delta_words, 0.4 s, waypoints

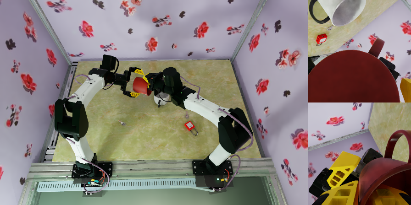R -45 699 545, -75 31 59, 8 92 -38, 10. L -76 731 540, 91 42 7, 21 -59 78, 93. Camera 947, 0 86 51, 100 0 0

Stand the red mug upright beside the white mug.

R left 4 near 4 tipaway 4 ccw 2 tipright 3 close 10 L left 4 down 6 near 8 tipnear 8 ccw 2 open 1
